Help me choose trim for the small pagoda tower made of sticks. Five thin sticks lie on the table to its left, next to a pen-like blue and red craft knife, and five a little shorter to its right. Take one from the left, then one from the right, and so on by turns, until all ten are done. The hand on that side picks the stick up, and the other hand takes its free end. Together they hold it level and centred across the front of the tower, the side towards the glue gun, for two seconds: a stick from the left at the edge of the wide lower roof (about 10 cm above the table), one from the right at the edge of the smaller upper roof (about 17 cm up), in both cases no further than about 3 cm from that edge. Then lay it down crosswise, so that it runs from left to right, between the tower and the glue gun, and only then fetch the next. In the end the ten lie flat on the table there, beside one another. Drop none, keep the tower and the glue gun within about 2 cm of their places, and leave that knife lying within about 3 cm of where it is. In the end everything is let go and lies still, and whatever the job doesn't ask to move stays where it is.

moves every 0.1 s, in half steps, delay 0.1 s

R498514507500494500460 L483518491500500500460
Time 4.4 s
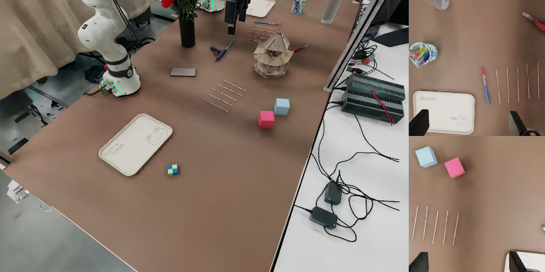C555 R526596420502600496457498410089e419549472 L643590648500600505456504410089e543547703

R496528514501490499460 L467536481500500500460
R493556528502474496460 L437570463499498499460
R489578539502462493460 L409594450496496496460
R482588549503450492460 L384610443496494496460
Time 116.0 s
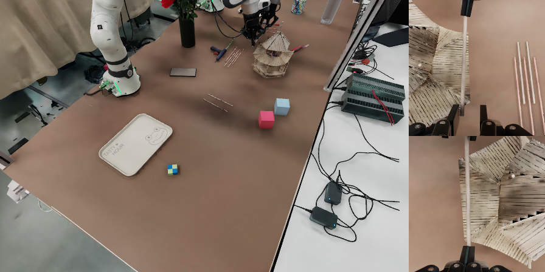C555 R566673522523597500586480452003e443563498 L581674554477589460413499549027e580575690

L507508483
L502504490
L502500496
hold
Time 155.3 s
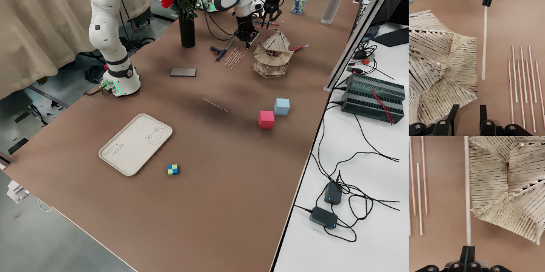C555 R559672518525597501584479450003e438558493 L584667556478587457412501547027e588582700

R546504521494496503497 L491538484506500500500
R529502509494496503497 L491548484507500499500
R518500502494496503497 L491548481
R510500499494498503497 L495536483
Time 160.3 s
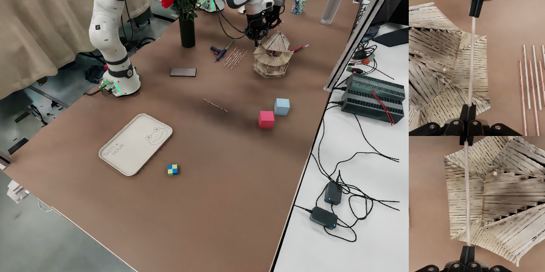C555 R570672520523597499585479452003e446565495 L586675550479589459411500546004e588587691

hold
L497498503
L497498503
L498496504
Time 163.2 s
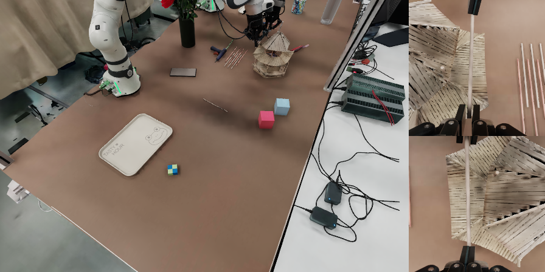C555 R569672520523597499586480453003e446565495 L585676551478589460412499547013e589587692

L513494545
L518498594501488501500
L521502634504474502500
R481502509 L516508655510454502500
R461504519 L507512660517436504500
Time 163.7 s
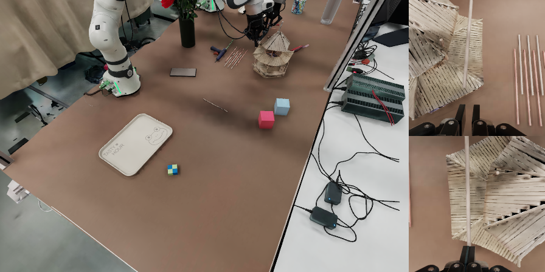C555 R569673520523597499586480453003e446565495 L589676564479588458408496539013e588582703

R423524534504500504497 L498516650521426503500
R393540545507500507497 L493516638523422501500
R383576541509500513497 L493514627524420500500
R385604531513500518497 L496512622526418499500
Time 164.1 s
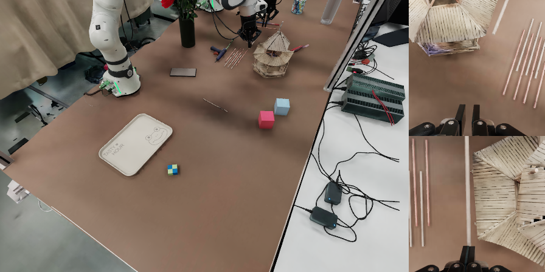C555 R557679526518598501587485453003e443563495 L588679584488591461401489504013e579569714

R413630514513500518497 L502512616526416499500e349380482
R442644501513500515497 L504512612524416497500
R479634495511498509497 L505514611524416497500
R503620494508498503497 L507516609523416496500
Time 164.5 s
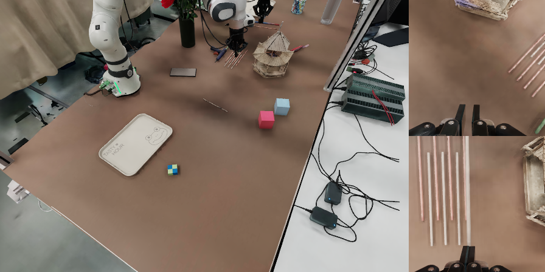C555 R543698527508600505587496451003e445564495 L586682600497595470408486463013e563555714

R517590498506498500497 L507520609523418496500
R522566504506498497497 L507522609523418496500
R528544507504496496497 L505526614521418497500
R529530506504496496497 L502530616520420498500
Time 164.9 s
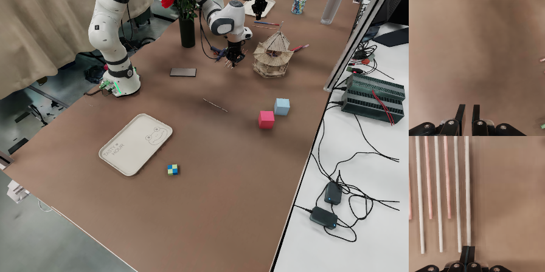C555 R542710526507600507587497451003e451570495 L586685617506598483431491428013e548548713

R527522506 L499540627520422501500
R525516504 L496544636517426501500
R524514506 L495544623510448499500
R524514506 L493542606501470499500
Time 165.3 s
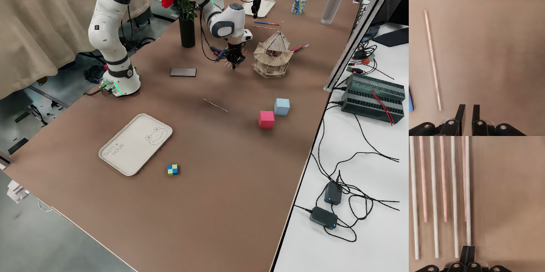C555 R543711526507600507587497451003e452571495 L585694640508600498462501408013e541545714

R522512507 L493536570496486498500
R521512505 L494528538492494497500
R521510505 L500520508492498497500
R521510505 L507516493493500495500
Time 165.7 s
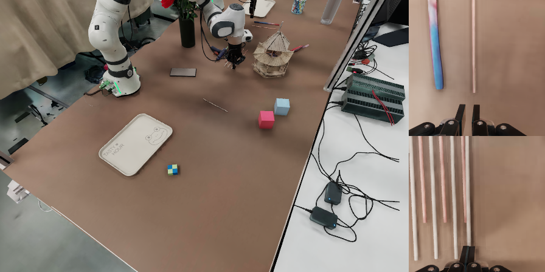C555 R543712526507600507587497451003e452572495 L582700652506600500468502405013e540545716

R521510505 L514508482495502494500
R518510505 L514500477495504494500
R514508504 L513494472493504493500
R507504502 L513492472495504494500
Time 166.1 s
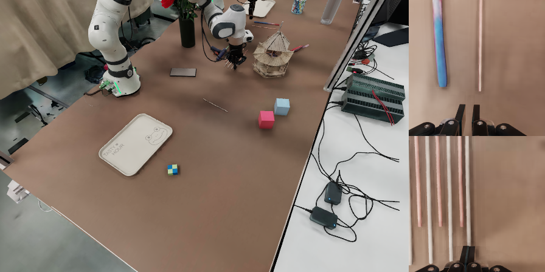C555 R545713526508599508588497452003e453573495 L582702654507600500469502405013e540545712

L511490471493504495500
L510490472493504495500
L510492475494502497500
L509494483
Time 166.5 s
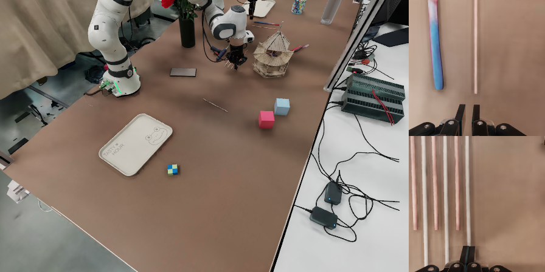C555 R546713526508599508588497452003e454574495 L582702652508600497468500405013e539545711

L509496492
L507496496
hold
hold
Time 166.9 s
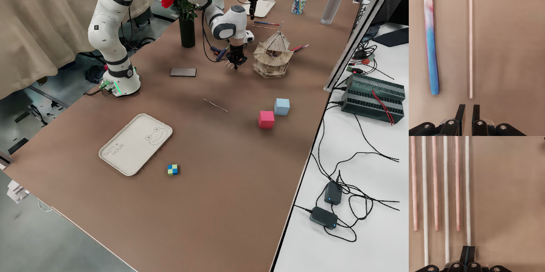C555 R546713526508599508588497452003e454574495 L584701650509600497468500405013e539545710

hold
hold
hold
hold
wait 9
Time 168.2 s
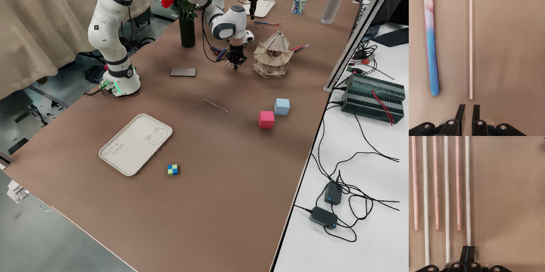C555 R545713526508599509588497452003e454573495 L584701651509600497468500405013e539545710

hold
hold
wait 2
R500502500499500501514 L509514495500502500514
R500502500499500501510 L519528491500500500514
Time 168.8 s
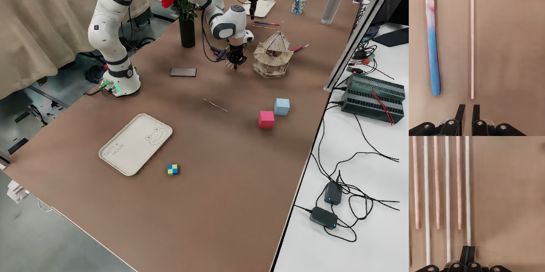C555 R545713526508599508588497452003e454573495 L584701651508600497468500405016e538545709

R500480497499500501510 L526544490500500497511e430522329
R500460497499500501507 L537558491502502490500e438534308
R495440488 L540568502505502488500e452540312
R488426481 L536578513509502486500e474546324
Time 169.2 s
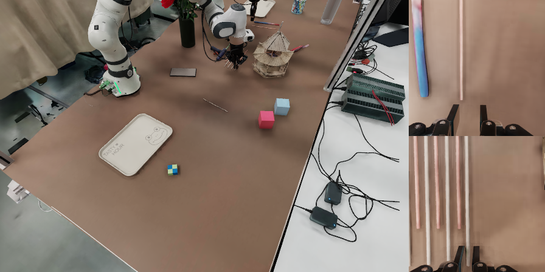C555 R546709526508599508588496452013e452571494 L585702647505600492468494405027e535546699

R484436479 L529578520512502489500e492548351
R481452479 L522570521512502492500e505544380
R482474486 L522554515509500492500
R485490492 L524532508505500493500
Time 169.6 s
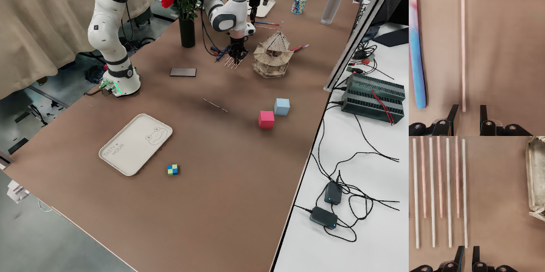C555 R545701523509599507587496451013e448567493 L585711649506600496467498406027e532549686

R487498498 L524520503503498494500
R492502500 L523512501502498493500e496516466
R496500501 L520510501502498493500e492514467
L515510502503498494500
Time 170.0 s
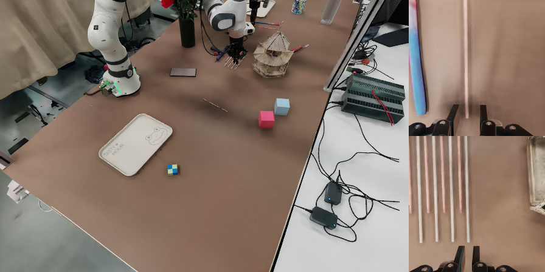C555 R544701523508599507587496452013e447566493 L586712649507600496467498406027e533551682

L515510502503498494500
L515508502503498494500
L517508504503498494500
L514508504
